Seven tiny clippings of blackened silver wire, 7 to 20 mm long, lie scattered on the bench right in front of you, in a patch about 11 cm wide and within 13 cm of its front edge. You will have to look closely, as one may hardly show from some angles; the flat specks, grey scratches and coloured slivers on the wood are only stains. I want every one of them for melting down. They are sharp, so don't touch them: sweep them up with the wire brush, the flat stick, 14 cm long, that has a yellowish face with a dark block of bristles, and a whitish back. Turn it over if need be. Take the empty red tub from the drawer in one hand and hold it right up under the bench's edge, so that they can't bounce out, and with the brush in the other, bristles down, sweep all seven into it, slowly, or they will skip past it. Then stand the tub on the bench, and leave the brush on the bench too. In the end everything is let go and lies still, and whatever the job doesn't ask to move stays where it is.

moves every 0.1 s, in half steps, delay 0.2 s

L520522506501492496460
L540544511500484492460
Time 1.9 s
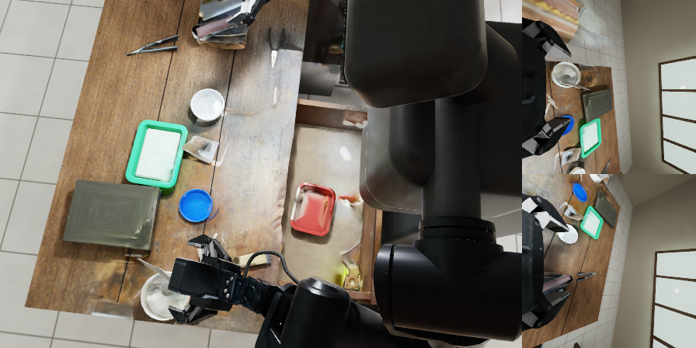C574 R478683396420558485481499598107e588678377 L462688257423561518524501597107e572679230

L548550520502486489460
L550552521502486489477e557480507
L552554519501484487489e558476501
L551558517503486487500
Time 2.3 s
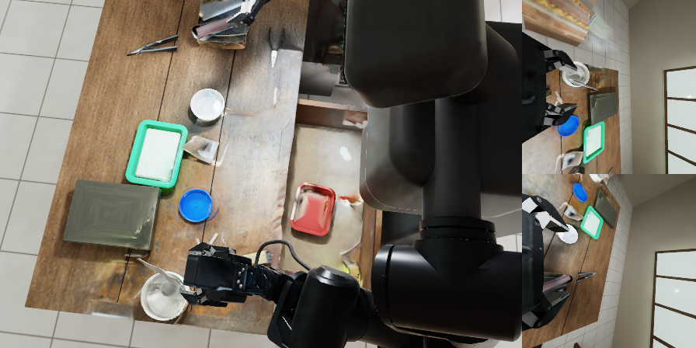C574 R478683396420558485481499598107e588678377 L469695258424564508511501599060e580676233

L549554517504486489500
L556558518501484487500
L552554521501484487500e536476494
L552554521503484487500e529478485
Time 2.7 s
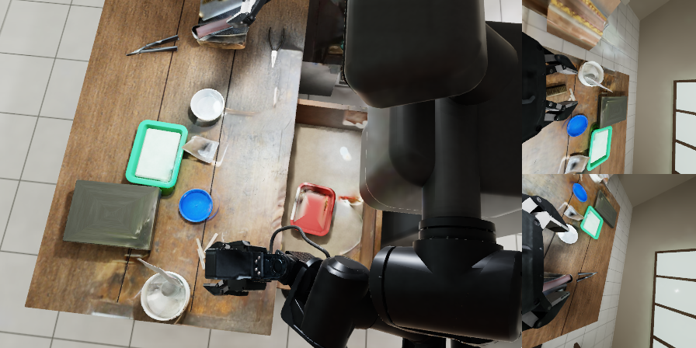C574 R478683396420558485481499598107e588678377 L478706260428570500499500600056e590672235

L549554517501486487500
L548550520502488489500
L530532514501492494500e511488485
L527526510501494494500e502492473
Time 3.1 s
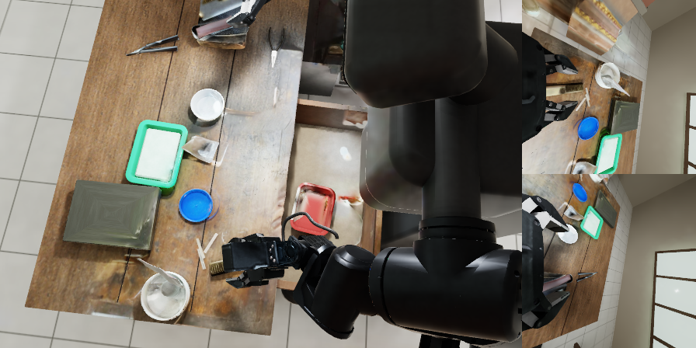C574 R478683396420558485481499598107e588678377 L486715263433574492488499599056e596668234

L523524509501494494500
L526526513501494494500
L521522510501494496500e499494478
L518518508e492496465
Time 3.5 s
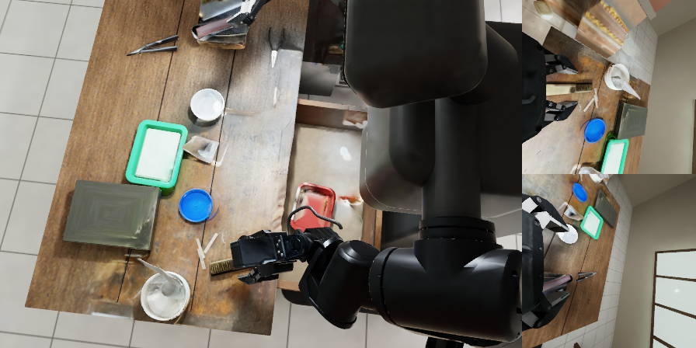C574 R478683396420558485481499598107e588678377 L491720264437577489482500598056e597667232

L514514505500500498500
L512512507501498498500
L512512506501496496500e488500476
L512512506e484500469
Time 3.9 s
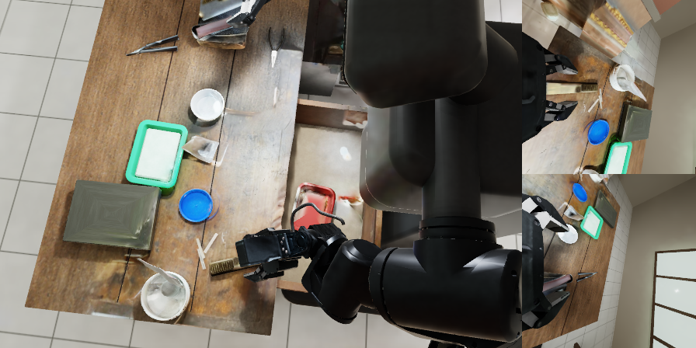C574 R478683396420558485481499598107e588678377 L493722265438577488480499598056e597666229

L508510506500500498500
L510508506
L505504505e492500485
L503502503e492500485
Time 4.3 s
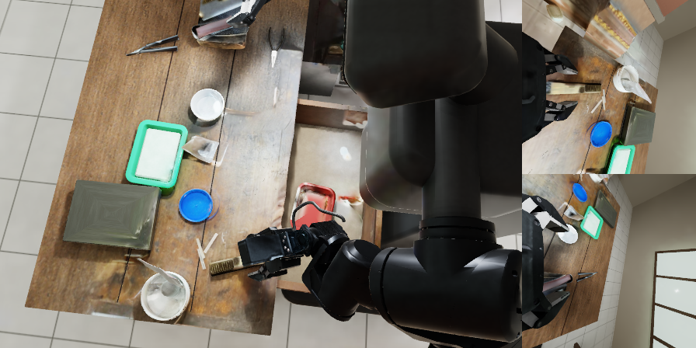C574 R478683396420558485481499598107e588678377 L495724265440578486478500597056e595666226

L501502504
L503502503
L503502503
hold
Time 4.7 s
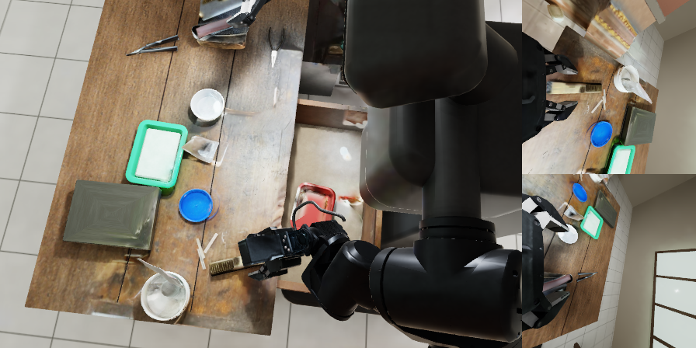C574 R478683396420558485481499598107e588678377 L495724265440579486478500597056e594666224

hold
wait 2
L496516499
L493530497
L493532497
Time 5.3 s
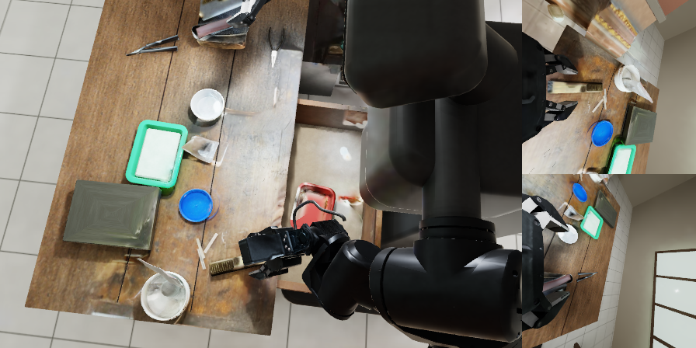C574 R478683396420558485481499598107e588678377 L495726265440579487478500598056e594666224

L494526499e480506484
L494520499e479506480
L494512499
L496508501
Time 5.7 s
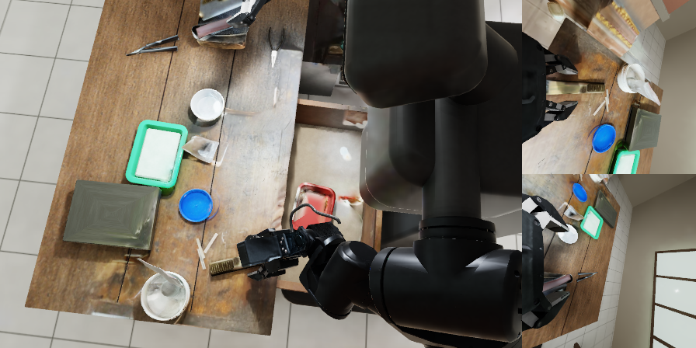C574 R478683396420558485481499598107e588678377 L494732265440579486478500597056e592667223

L498510500
L498512500
L498512500e487504489
L496510501e485504487
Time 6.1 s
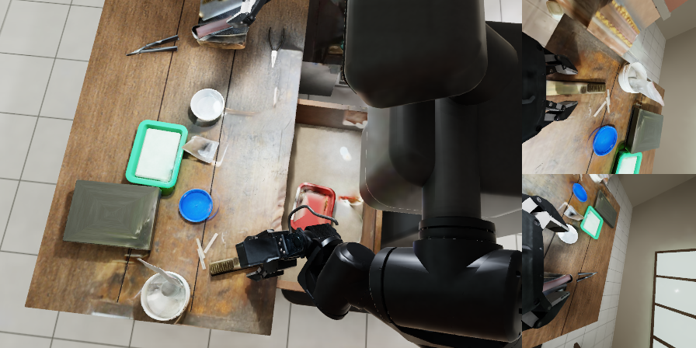C574 R478683396420558485481499598107e588678377 L493733265440579486478500598056e590668222

L496510501
L498504500500500500460
L500500500500500500460
L498498500500500500460
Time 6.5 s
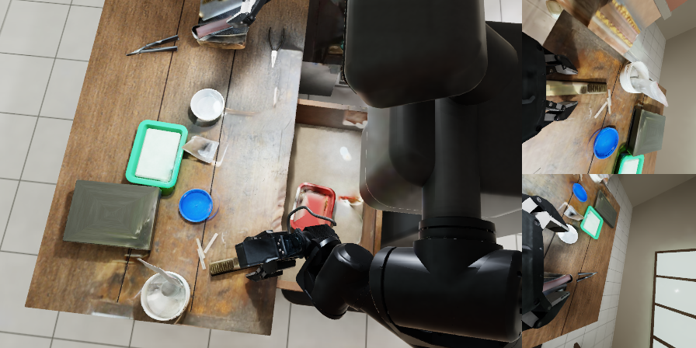C574 R478683396420558485481499598107e588678377 L493735265440579486478500597045e589668221

L498500500500500500470
L499500502500500500470
L500500502500500500470
hold
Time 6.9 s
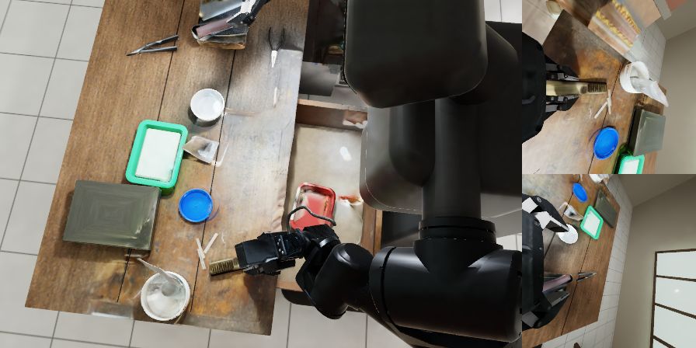C574 R478683396420558485481499598107e588678377 L493735265440579486478500597030e589667220

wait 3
R502498481490494502460 L506470499505502503490
R504494462481490505460 L514440499508504508490
R504494466480490503460 L513436495508504508490
R507492457476488503477e504500491 L513440501513508511490
R507490449470486505490 L507438511518510516490
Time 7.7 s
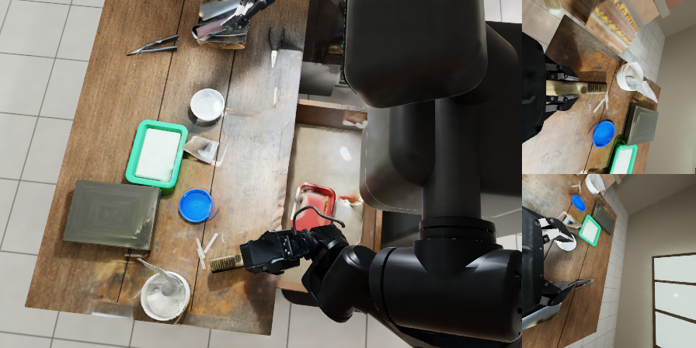C574 R478682390420555474475509596067e588678374 L495727266437577491480495598030e592663216

R509492449468486505500 L504448518523512517490
R508492445468484505500 L502458526525514519490
R506492445468484505500e507500488 L500462525525514521490
R506490445468486505500e511498493 L500464527525514521490
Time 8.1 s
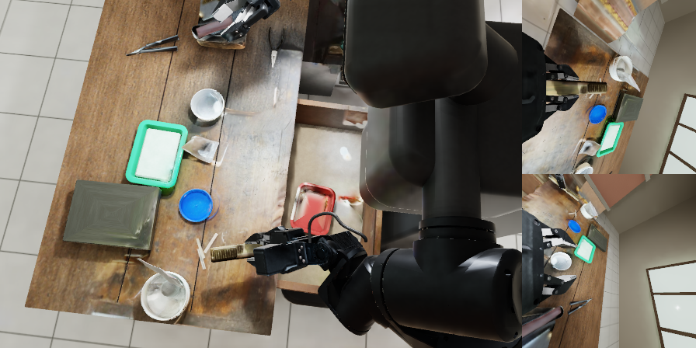C574 R480680378423544454463528588057e589679371 L496716271427568510491476597030e596656210

R509494451470486505500 L500466527523514521490
R508494447470484505500 L500468527525514519490
R507494443468484505500 L503468530527514518490
R507492441466484506500e512496497 L503468530525514519490e511492502
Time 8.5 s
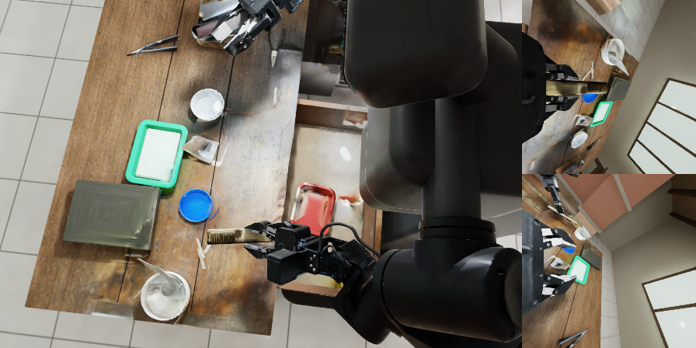C574 R481677366428528437451545575057e590679368 L495707278420551531507457590030e598650206

R507492441466484504500e515494505 L503468532525514519490e508498506
R510500446472482502500 L499466531525514521490
R509496440470482505500 L499466533527514520490
R508492439466482504500 L499466533527514520490
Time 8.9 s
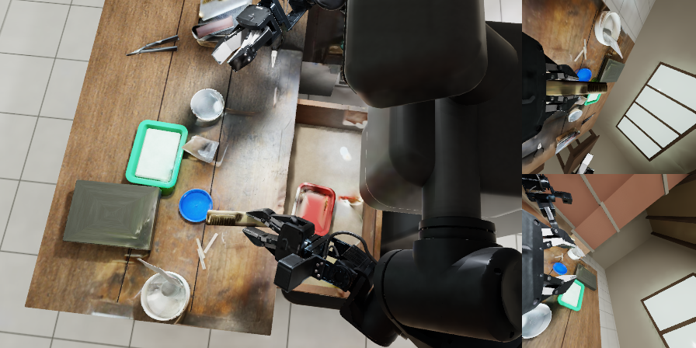C574 R483675354436508424441558556057e591679366 L495699285418531548524443578030e599650206

R508492439466482504500e507496504 L498464533527514520490
R507490441468484505500e510496516 L497464531527514520490
R511500442470482503500 L497464531527514520490
R510496438468482503500 L498464533527514520490
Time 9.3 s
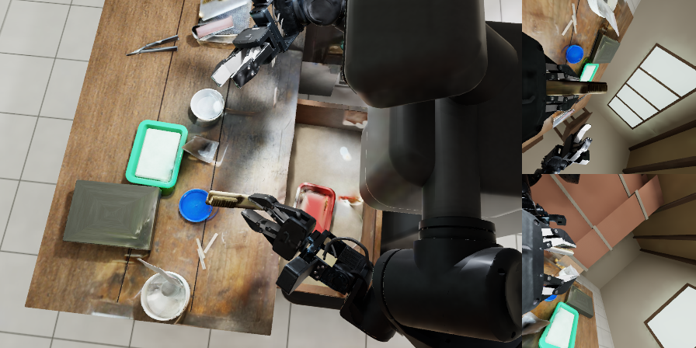C574 R484672342446487417432566534057e591679364 L495691292421508561541433562030e597653208

R506490439466482506500 L496462534527514520490
R506488439466482506500e490502511 L496462534527514520490
R506490439468482505500e490502521 L495462532527514520490
R510498438472480502500 L495462532528512522490
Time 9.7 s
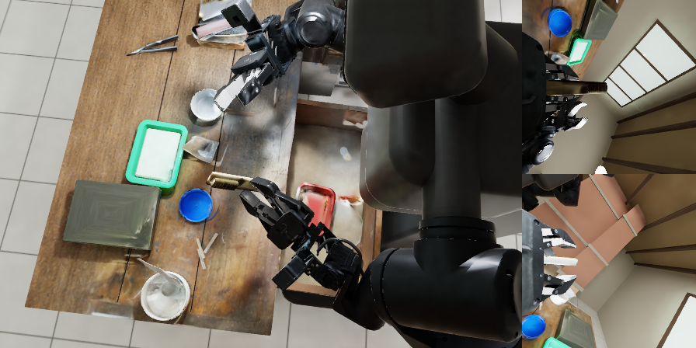C574 R486669330457464417427567509057e589679363 L495684299429484568557430543030e594659212

R504488439472484504500 L495464532525512521490e480538539
R499482441474488504500 L495466532525512519490
R492478448484492504500e480506513 L495474522520510514490
R490476457492496502500e484504530 L495484515512506509490
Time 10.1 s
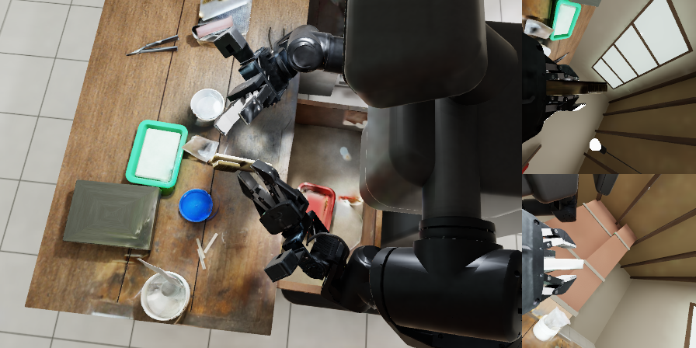C574 R487668318468448421425565488057e587680363 L495676305440461569571433523030e590666218

R494486466 L498488509508504506490
R497492480 L499492504
R496490484
R494488483e489500533
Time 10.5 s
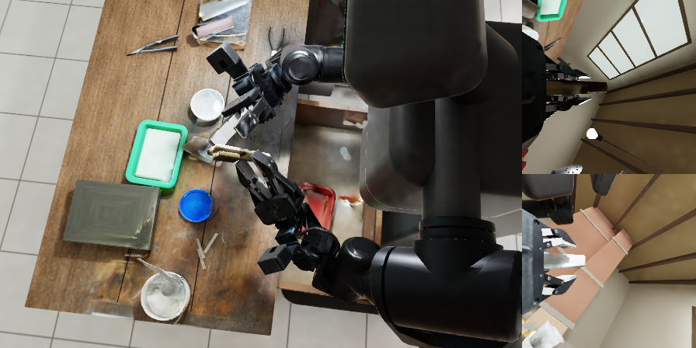C574 R485664312469445422425564484057e584681365 L495674307444454569574435517030e587669221

R494486483e486500546
R499496486
R499496488
R498494490
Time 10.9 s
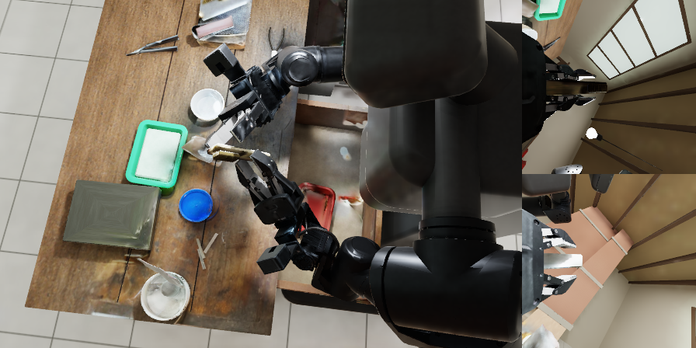C574 R484662309469445422425564484057e583681369 L495673307444453569574435517030e587669221

R498492490e486498538
R498492490e482496547
R501500487
R498498492
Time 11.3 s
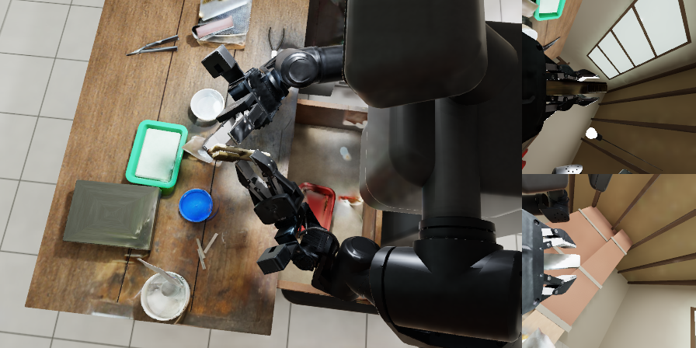C574 R484661308469445423425564484057e582681373 L495673307444453569574435517030e587669221

Re490498517
Re491498516
R501504498
hold
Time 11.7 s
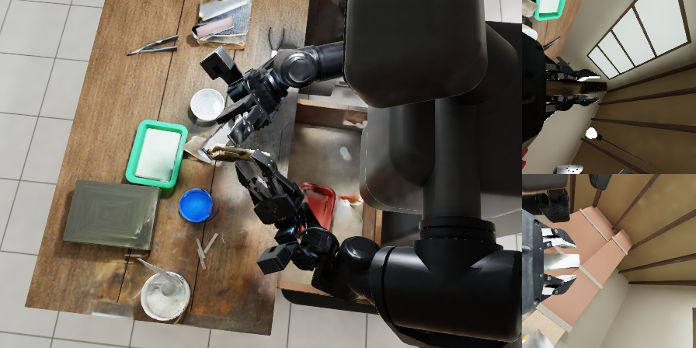C574 R483660307469445422425564484057e580680376 L495673307444453569574435517030e587669221

hold
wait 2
R500500500498498500460
R500500500498498500460
R500500500500500500460
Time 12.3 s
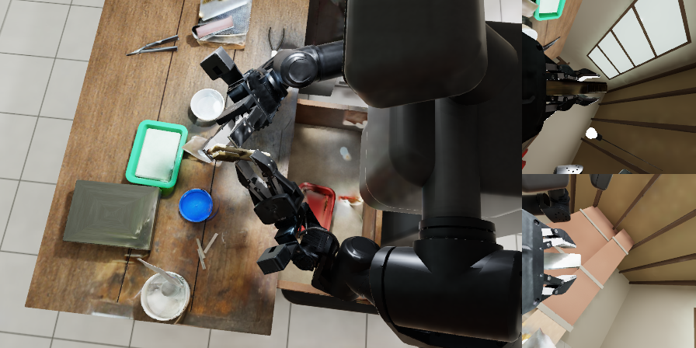C574 R483660307470445422425564484046e580680377 L495673307444453569574435517030e587669221

R500500500500500500471
R500500500500500500471
R500500500500500500471
hold
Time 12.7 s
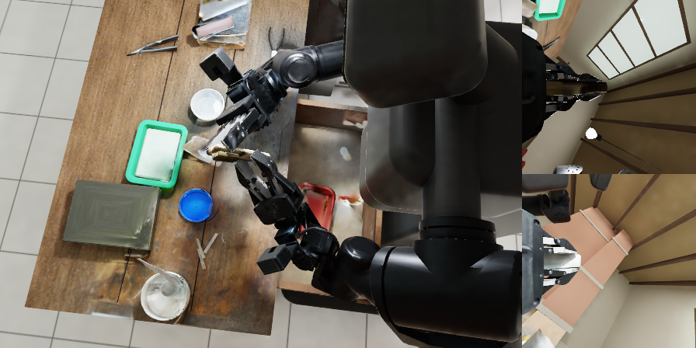C574 R483660307470445422425564483031e580680377 L495673307444453568574435517030e587669221

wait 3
L500500502500500502516
L500500502500500502516
L500500502500500500514
L498500499500500500505
hold
hold
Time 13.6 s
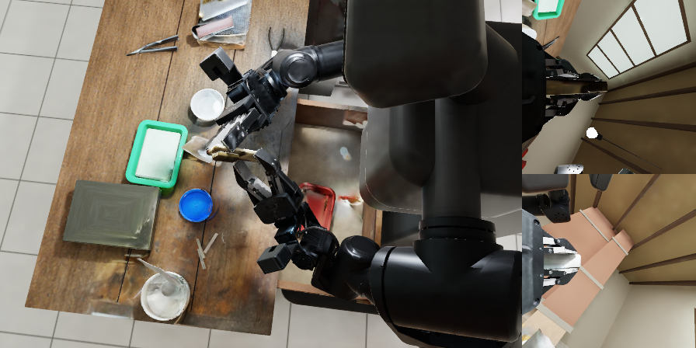C574 R483660307470445422425564483031e580680377 L495673308445453569575436516045e587669221

hold
R499500506 L510508473
R497502513 L522514446498500500500
R498502517 L523518439
R498510519509498502490e489492542 L527526447489504505494
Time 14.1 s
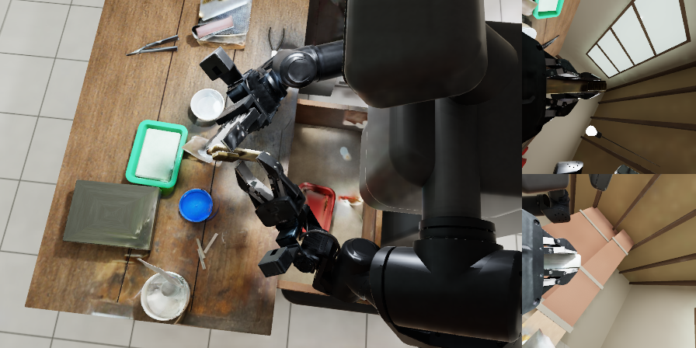C574 R483660308470445422425564483031e579680379 L497674303445452569575436516045e587667218

R501516520515496505490e486488553 L533536449481508508494
R505530521525494509490 L536552461472510511500
R506538519529492510490 L539556474466514514500
R507544521533492511490 L539558481466514514500
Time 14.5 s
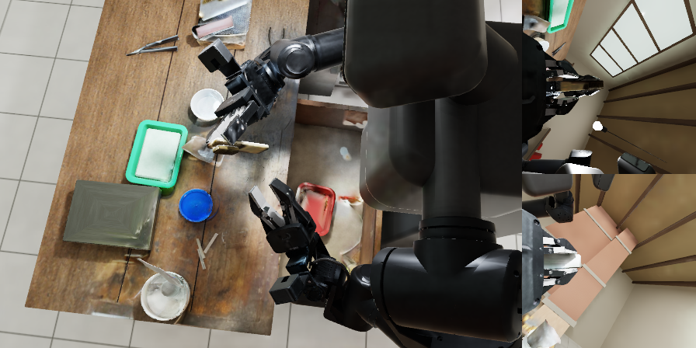C574 R484664311473452417423563488031e578678386 L504681294452458577579442519040e588662210

R507544523536492512490 L537558481466514514500e499484480
R509544522536492512490 L539558481466514514500
R509542522534492513490 L536558479467514516500
R509542521533492511490 L537558481467516516500
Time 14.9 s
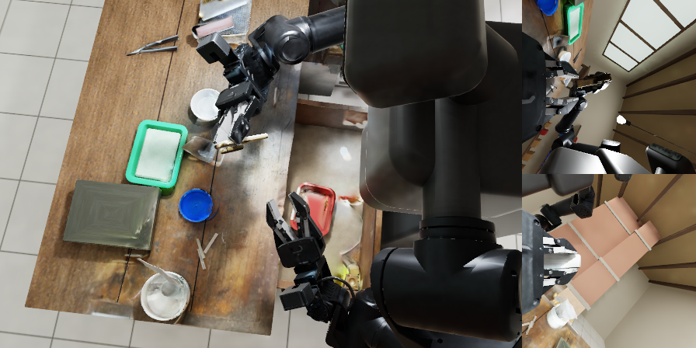C574 R486674315481472406419559499031e575675395 L513692292465473590587456521040e587658205

R509544521535490510490 L537558481466514514500
R510544518536490512490 L536556479466514514500
R510542518536490512490 L536556479467514516500
R512542518533490511490 L534556480467514516500
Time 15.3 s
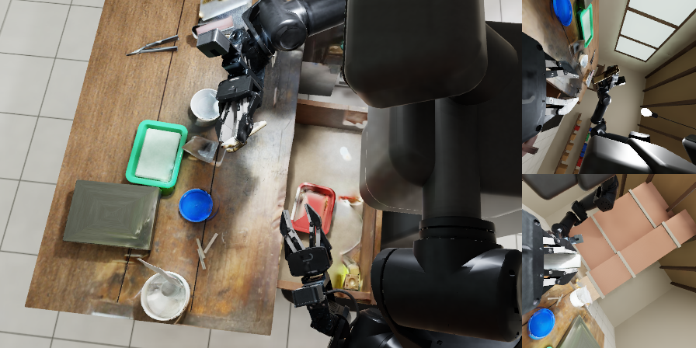C574 R487684319488496401414551508031e572670403 L521704289478493597594471519040e586655201

R511544520533492511490e493482524 L536556479466514514500
R511544520536492512490e493484522 L536556479466514514500
R510542518536492512490 L537556481467516516500
R508542519533490511490 L535554482467516516500
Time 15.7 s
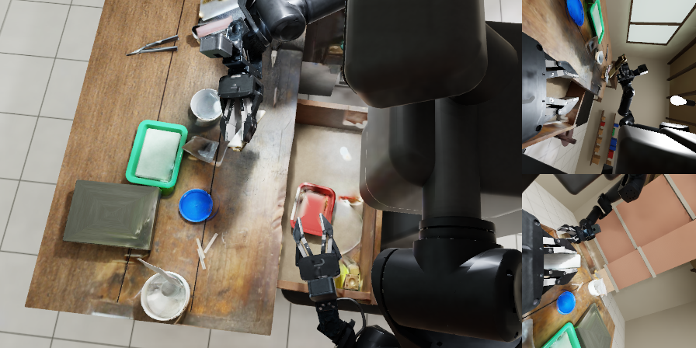C574 R489694323493521402410541515031e570666409 L530716286488515598598486514040e586652197

R510544518533490511490 L535552482467514516500
R511544520535492510490 L535554484469514516500
R511542520535492510490 L534556488470514513500
R510540518533490511490 L528562498470514513500
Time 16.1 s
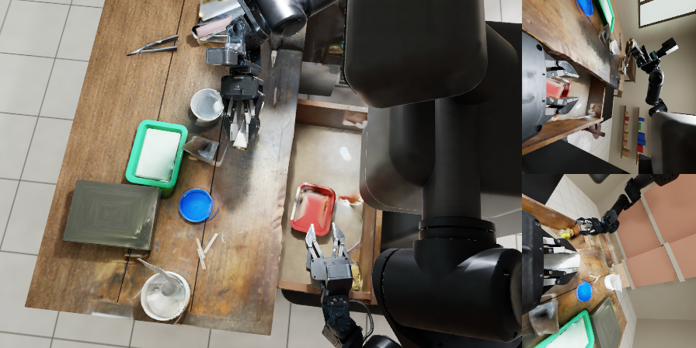C574 R491703328496544411406529519031e568663413 L538727283497537593600499504040e586650196

R510540516533490511490 L526562506473512515500
R506524509520494508490 L517536510485506508500
R506520509518494506490 L514536517487506505500
R508532515525494509490 L515556521480510511500
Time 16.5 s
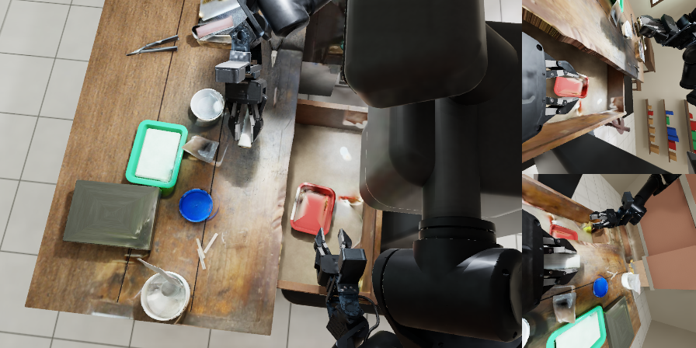C574 R493711331497562422404519519031e565660417 L543739282500553585600507495040e587651197

R507526511520494508490 L513544522485508508500
R508524508520494506490 L512546524487506505500
R505528513524494507490 L510558526485508508500
R506524509522494505490 L512554532487506507500
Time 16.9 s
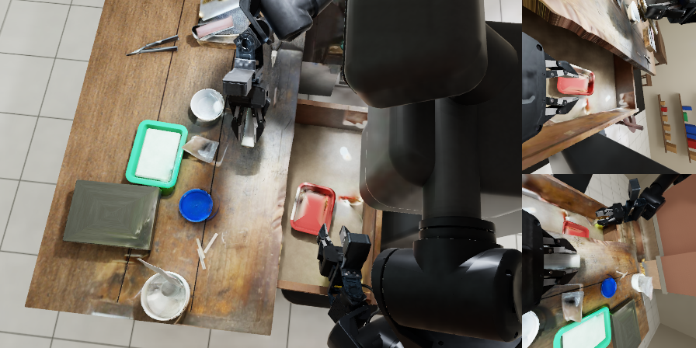C574 R494717334496574433402511518031e563658418 L546749285502564577598512487040e588655202

R503512503511496504490 L505530519493504504500
R503510503507496504490 L504524518494502501500
R503512505511498504490 L504530516493504504500
R505512505511498504490 L506528519495504503500
